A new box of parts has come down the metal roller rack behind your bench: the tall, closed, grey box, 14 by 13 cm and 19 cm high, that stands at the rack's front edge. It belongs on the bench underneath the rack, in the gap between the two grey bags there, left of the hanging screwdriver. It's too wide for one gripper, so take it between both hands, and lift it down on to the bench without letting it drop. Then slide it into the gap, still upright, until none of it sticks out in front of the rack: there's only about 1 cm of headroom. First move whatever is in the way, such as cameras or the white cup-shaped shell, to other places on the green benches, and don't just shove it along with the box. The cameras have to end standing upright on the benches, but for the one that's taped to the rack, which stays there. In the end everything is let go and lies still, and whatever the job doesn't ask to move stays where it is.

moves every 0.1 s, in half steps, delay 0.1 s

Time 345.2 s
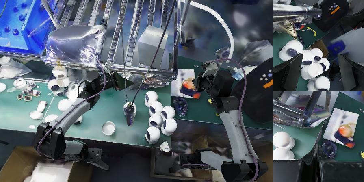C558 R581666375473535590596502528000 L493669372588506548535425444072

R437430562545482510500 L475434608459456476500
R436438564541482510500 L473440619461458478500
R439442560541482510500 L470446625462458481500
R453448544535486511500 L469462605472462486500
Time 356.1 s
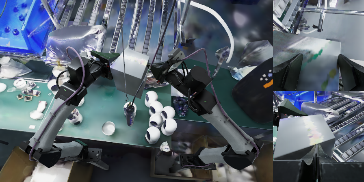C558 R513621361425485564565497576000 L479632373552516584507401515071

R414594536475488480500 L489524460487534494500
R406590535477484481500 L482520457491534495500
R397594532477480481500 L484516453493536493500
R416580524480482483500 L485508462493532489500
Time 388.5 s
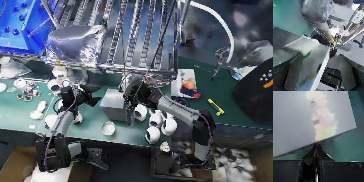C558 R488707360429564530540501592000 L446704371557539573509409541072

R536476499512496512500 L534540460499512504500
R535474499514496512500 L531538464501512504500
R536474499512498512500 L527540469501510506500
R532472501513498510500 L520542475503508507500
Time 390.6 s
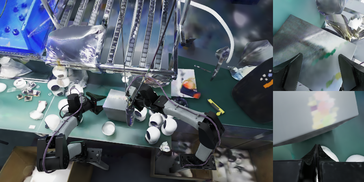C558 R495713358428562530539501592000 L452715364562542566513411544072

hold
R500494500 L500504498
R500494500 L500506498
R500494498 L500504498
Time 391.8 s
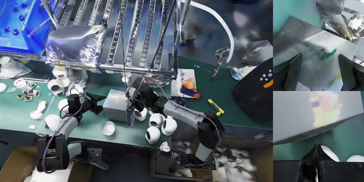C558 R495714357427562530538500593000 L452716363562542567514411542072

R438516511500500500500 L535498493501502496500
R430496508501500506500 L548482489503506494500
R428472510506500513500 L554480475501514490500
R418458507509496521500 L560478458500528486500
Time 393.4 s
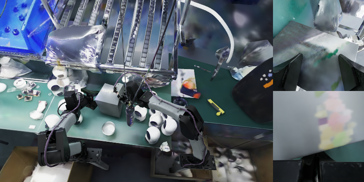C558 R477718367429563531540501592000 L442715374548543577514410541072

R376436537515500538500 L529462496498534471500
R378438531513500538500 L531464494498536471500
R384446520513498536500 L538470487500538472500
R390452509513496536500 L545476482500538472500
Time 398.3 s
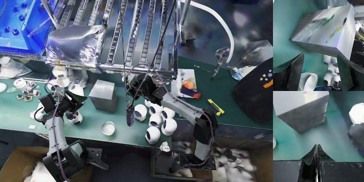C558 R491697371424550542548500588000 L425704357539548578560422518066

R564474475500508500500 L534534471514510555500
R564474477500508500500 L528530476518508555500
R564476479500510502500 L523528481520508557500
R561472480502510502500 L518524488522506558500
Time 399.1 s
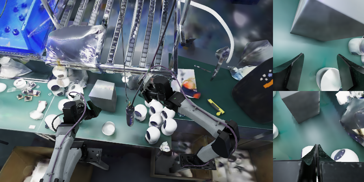C558 R508688364425546548553499585000 L441714349533554577589454494066

R557476486499514504500 L498518542535498553500
R552482487499514504500 L494512544534496547500
R546488490497512504500 L492504541533494541500
R533498493496510501500 L487490537528492530500
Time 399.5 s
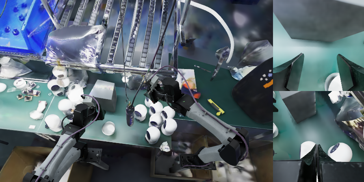C558 R516682361425541552557498582000 L445721351526554580596478484066

R529500496494510499500 L489486533527492524500
R525502493494510499500 L490486531523494521500
R527502492494510499500 L496492526521496521500
R531502492494510499500 L497494524520498519500
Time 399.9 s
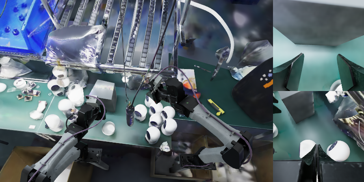C558 R518681361426540553558498582000 L445722353521552583598487483066

R531502492494510499500 L499492522520498519500
R531504492494510499500 L499492522522498519500
R527508492492508499500 L499488520520498515500
R521510495492508497500 L494486517517496510500
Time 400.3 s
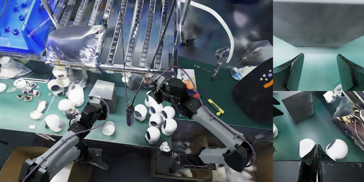C558 R520679360426538555559497581000 L447724354520551584598495480066

R517512496490508497500 L490482517515494506500
R513514496490506497500 L492480515515494506500
R513514496490506497500 L492482513514494504500
R513512496492506497500 L492484511514496504500
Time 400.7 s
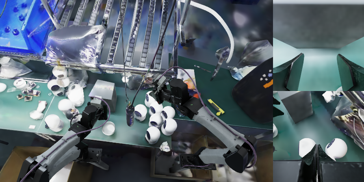C558 R521679360426539555559498580000 L447723355518549585598498480066

R512510498492506497500 L493488509510496503500
R510506499496506497500 L495494505506498503500
R508502501 L497496504
R504498503
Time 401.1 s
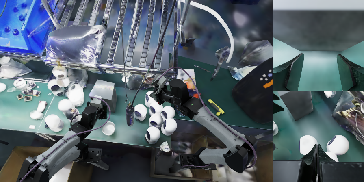C558 R522681359428541555561500580000 L446722356516546587598501482066

hold
hold
hold
hold
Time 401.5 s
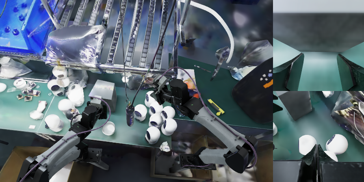C558 R523680360428542556562500579000 L446722356516546588598501482066

hold
L503502510
L505502523
L510498532502498498500
L511492536502496498500
L518480547511488495500
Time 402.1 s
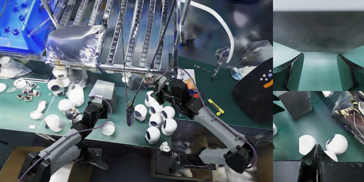C558 R523680360429542556562500579000 L446726358514549586598503482066

L520470557515480494500
L523464568520472491500
L522462572522468489500
L518460575526464488500
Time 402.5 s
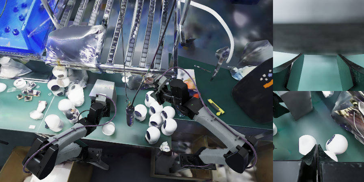C558 R523680360429542556562500579000 L448730362507551586599506488066

L513458577526462488500
L511458576528462488500
L510460574528462488500
L506464574528468488500
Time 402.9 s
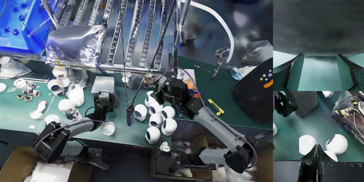C558 R523680360429542556562500579000 L450730372493545589600507504066

L502468571526472490500
L498470572526480490500
L498470572526486490500
L494472574525490491500
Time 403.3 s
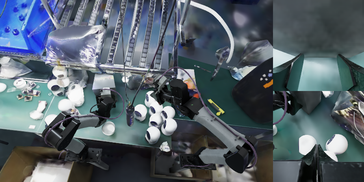C558 R523680360429542556562500579000 L451731378486539591599506512066

L494474574525494493500
L495474576525498495500
L497476576525502495500
L499476577525508495500
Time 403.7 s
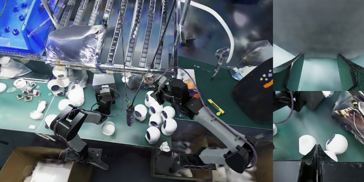C558 R523680360429542556562500579000 L448733387482532593598505517066

L502476575525514495500
L503476575525518495500
L505476576525520497500
L509476576525522497500
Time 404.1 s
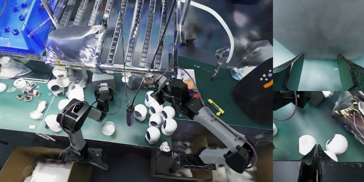C558 R523680360429542556562500579000 L445734395486525596599504514066

L512478574525522497500
L514476557521520497500
L515476553517518496500
L515474549513518496500
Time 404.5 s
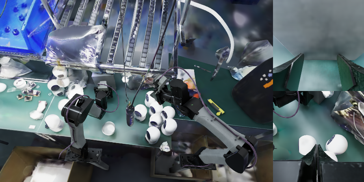C558 R523680360428541556562500579000 L444735402491520598600503509066

L513476552511518495500
L512480542509514495500
L513486536507514497500
L514490532505514497500
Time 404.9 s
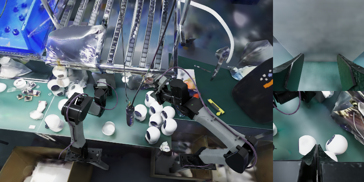C558 R523680360428541556562500579000 L444733406496517598600502504066

L511490536504514499500
L509492536504512499500
L509494536502512498500
L510496532502510498500
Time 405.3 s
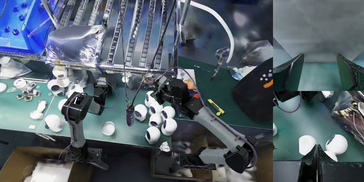C558 R523680360428541556562500579000 L444732409499516599600502501066

L509498525500510498500
L507502519500508500500
L508504515500506500500
L508502515500506500500
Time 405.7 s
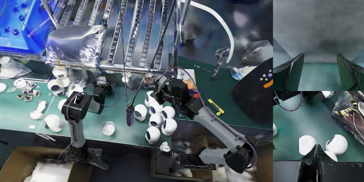C558 R523680360428541556562500579000 L444731411501515599600501499066

L508502515498506500500
L507500511
L503502507
L502506502
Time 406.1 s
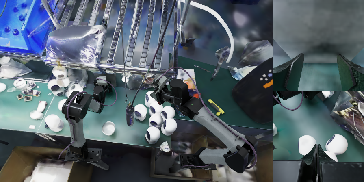C558 R523680360428541556562500579000 L445731413503514599600501497066

L500506500
L500506498
L500506498
L498504498
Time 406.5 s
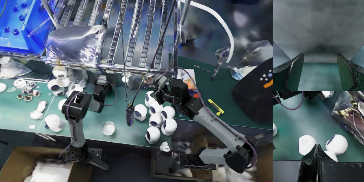C558 R523680360428541556562500579000 L446731413504515599600501496066

hold
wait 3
L496496469
L494492441496500499500
L493490436
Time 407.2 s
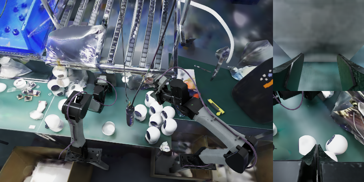C558 R523680360428541556562500579000 L445735410504519598600502496066

L493460432502500498500
L498442429505502497500
L501452436
L502448430498502498500
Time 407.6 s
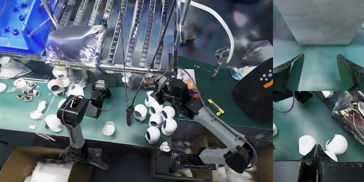C558 R523680360428541556562500579000 L443732401504521598600502495066

L499444423492502497500
L495430404484502498500
L494418402480500499500
L494430400472500500500
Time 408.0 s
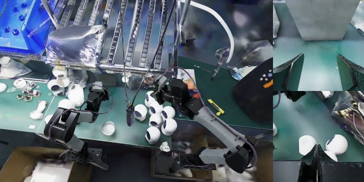C558 R523680360428541556562500579000 L443720390507521598600502493066

L489454393461500503500
L489492424463498503500
L491510450471496502500
L494532469478496501500
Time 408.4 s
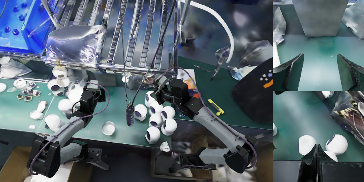C558 R523680360428541556562500579000 L442707379508529595600501491066

L497524479486496500500
L500504488496496497500
L501494494
L501490496
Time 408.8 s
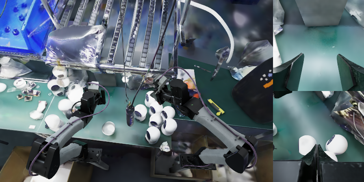C558 R523680360428541556562500579000 L442712376507538592600502491066

L498486498
L498486500
L500490500
L500496500
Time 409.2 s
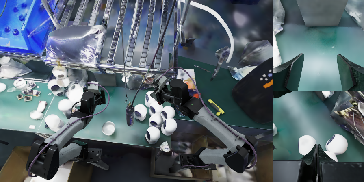C558 R523680360428541556562500579000 L441711376506537593600501493066

hold
hold
hold
hold
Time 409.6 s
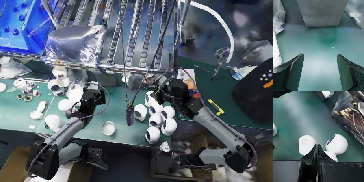C558 R523680360428541556562500579000 L441710376506537593600501493066

hold
hold
hold
hold
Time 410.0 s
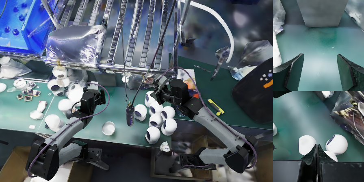C558 R523680360428541556562500579000 L441710376506537593600501493066

hold
hold
hold
hold
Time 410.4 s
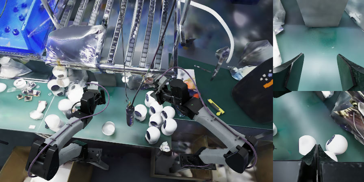C558 R523680360428541556562500579000 L441710376506537593600501493066

done
